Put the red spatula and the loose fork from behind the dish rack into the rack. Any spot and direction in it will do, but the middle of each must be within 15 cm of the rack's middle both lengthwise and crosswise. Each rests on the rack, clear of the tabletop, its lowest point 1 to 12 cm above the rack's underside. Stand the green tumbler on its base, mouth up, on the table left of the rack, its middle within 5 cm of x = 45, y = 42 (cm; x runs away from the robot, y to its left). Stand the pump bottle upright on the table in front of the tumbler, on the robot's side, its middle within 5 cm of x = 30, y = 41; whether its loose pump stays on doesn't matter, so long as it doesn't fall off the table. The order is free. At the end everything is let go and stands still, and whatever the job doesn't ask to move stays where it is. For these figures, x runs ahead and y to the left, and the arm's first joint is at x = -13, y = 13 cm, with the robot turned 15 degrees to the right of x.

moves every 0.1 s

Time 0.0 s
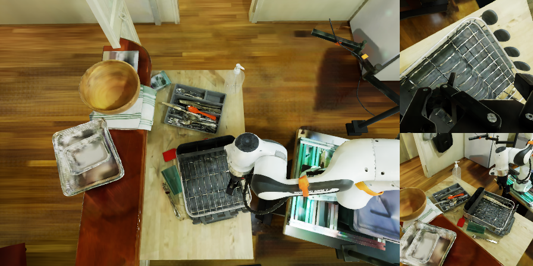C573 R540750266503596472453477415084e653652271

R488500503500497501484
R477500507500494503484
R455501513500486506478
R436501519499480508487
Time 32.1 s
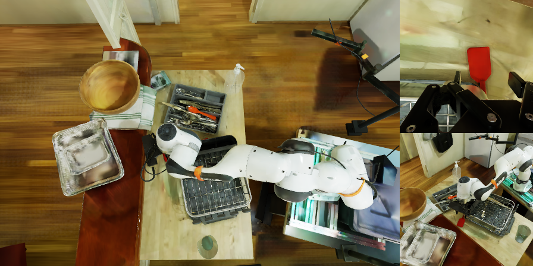C573 R461786306487599498475499597070e582696274

R476538500498498502500
R480523499497498502500
R482511498497498503500
R485502497497498503500
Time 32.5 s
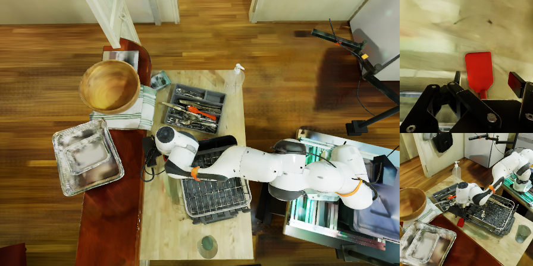C573 R458794307487599498475498597070e579702275

R487498497497498503500
R488498496497498502500
R489499496497498502500
R491500497498498501500
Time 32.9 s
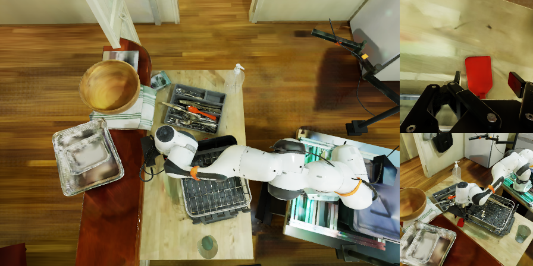C573 R456793306486599497474499597070e579703276

R494501498
R497501499
hold
hold
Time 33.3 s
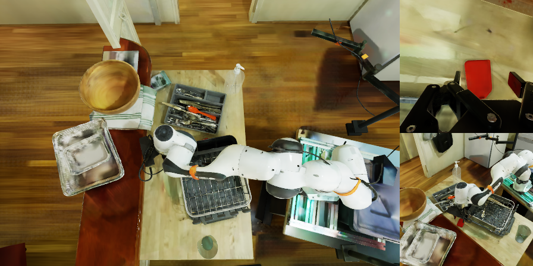C573 R455794306485599496473500596070e578705277

R501498499
R502498499
R502499500
R502500500
R502500500
R502500500
R502500500
R502500500
R502500500
R502500500
R502500500
R502500500
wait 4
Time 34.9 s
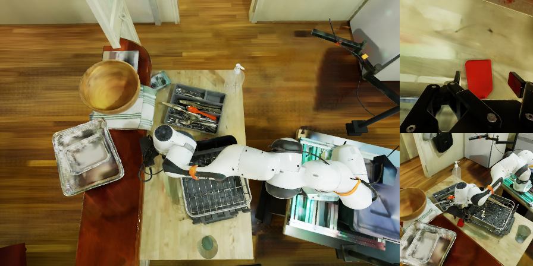C573 R455794306486599496473500596070e578706277

hold
R501498500
R499508499500499500500
R497519499501496499500
R496529499501496499500
R494537499501495499500
R492539500501496500500
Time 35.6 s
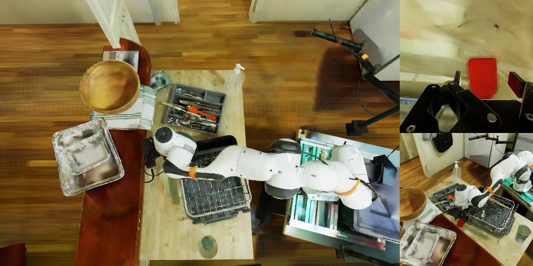C573 R457800305489599495471501596070e577708277

R489536502501497501500
R487530503501498502500
R487525503500498503500
R486517503500498503500
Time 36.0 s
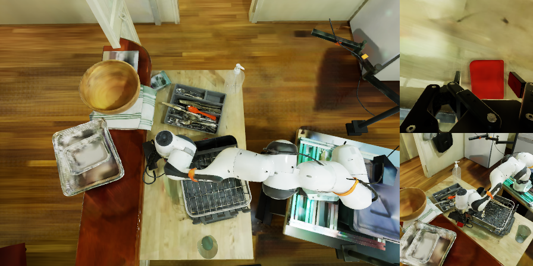C573 R458808305490599496470501596070e576712277

R486511503499498503500
R486506503499498503460
R487505503499498503460
R488505502499498503460
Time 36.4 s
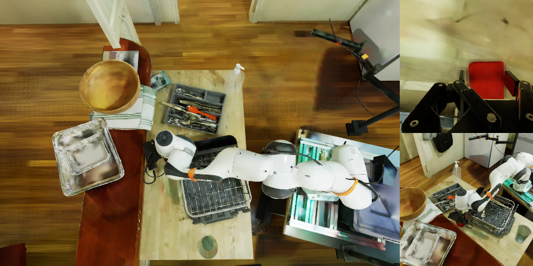C573 R457809305490599496470500595054e576713277

R488505501499498503460
R487504508500501503460
R486503514500503503460
R487504521501505502468
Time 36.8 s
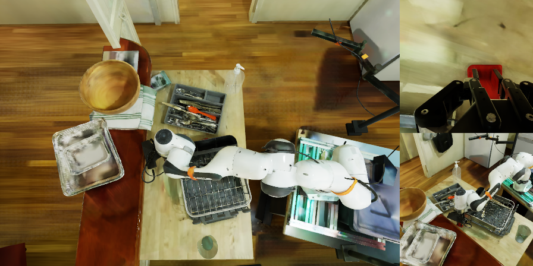C573 R455809306488599495470502596018e576715279

R488505525501507501477
R490502525502508501486
R500500500500500500500
R500500500500500500505
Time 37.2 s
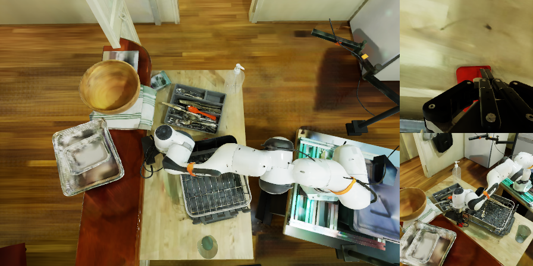C573 R454809310487599494473502596001e575718281

R502499496500499500505
R502499496
R502499494
R502499494
R502499494
R502499494
R502499494
R502499495
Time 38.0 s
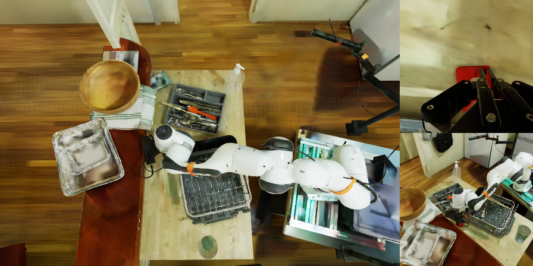C573 R454809310487599494473502596005e575718281

R502497495500500499540
R502495495500500499540
R503495491500499499540
R503494489501498500540
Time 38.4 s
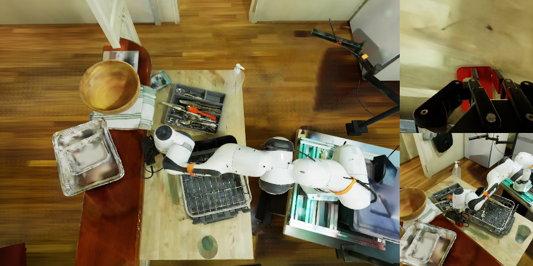C573 R453809309487599494472502596029e575718281

R504495487501497500540
R505495486501497500533
R505497488501497500525
R505498490501498500517
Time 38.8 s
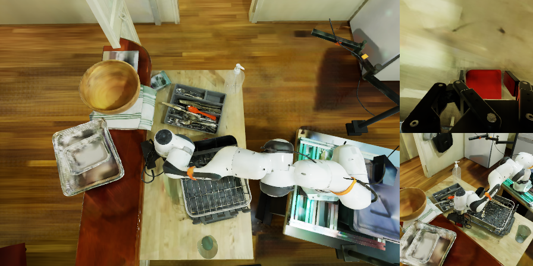C573 R454811305487599494469501595063e575717279

R505499495501499501508
R504498499
R500500500500500500500
R500500500
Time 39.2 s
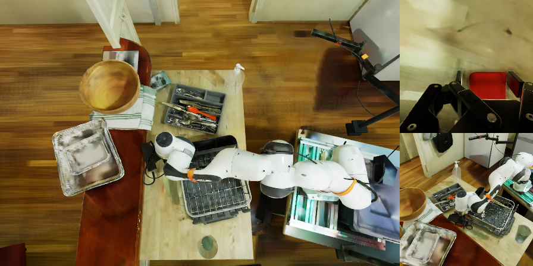C573 R454812304486599495469501595067e575717278

hold
hold
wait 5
R500499503500500500460
R499499505500500500460
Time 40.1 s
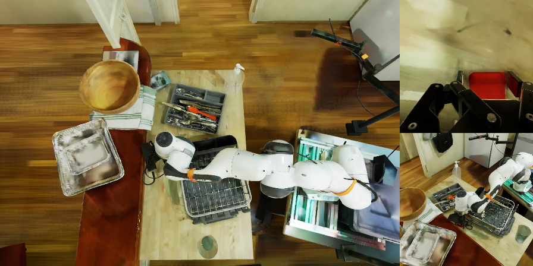C573 R453811304486599495469500595060e575717278

R500499505500500500460
R501502506500500499460
R501502506500500499460
R501502506500500499460
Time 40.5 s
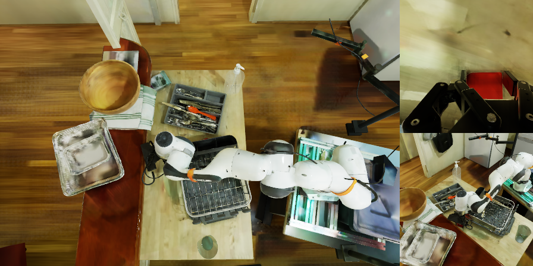C573 R453811304486599495469501595055e575716278

R501502506
R501502506
R501502506
R501502506
R501502506
R501502506
R499498509500502500490
R497494513500504500490
R493490521499507501490
R490487527499511503490
R486485532499513504490
R484484533499514505490
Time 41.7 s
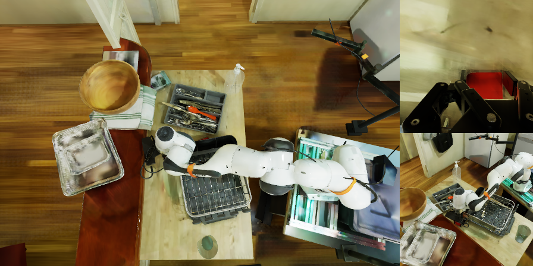C573 R452809310484599495476501597055e575717281

R481484533500515506490
R480485533500515507490
R479487532501515508490
R480489529501514507490
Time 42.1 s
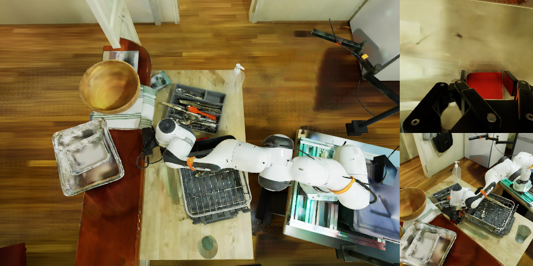C573 R449807319478598496489502599055e575719284

R482490524501512506490
R483492521501510506490
R484493518501509506490
R485494516502508505490
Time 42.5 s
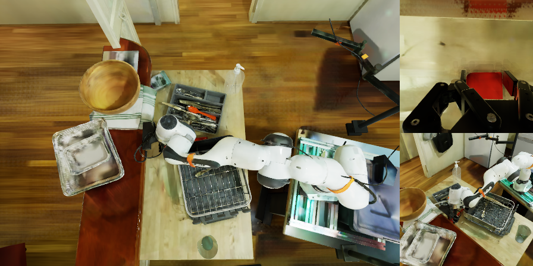C573 R447807324474597498498502600055e575721286

R487493513502506504490
R487493512502506504490
R487493512501506504490
R487494513501506504490e498519502
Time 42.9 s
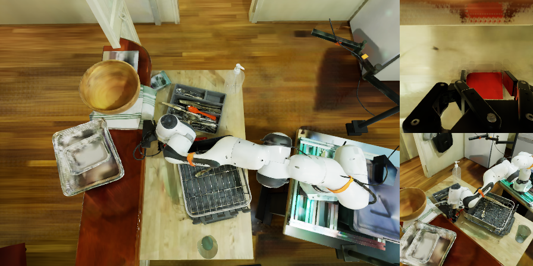C573 R446807326472596499502502600055e575723287

R487494514501506504490e498519502
R489494510502504503490
R491495504502502502490
R493494500
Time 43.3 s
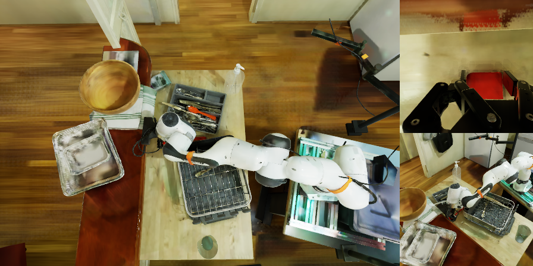C573 R445808329470595500505502600055e575726288

R493492500
R493491501
R494491502
R495493502
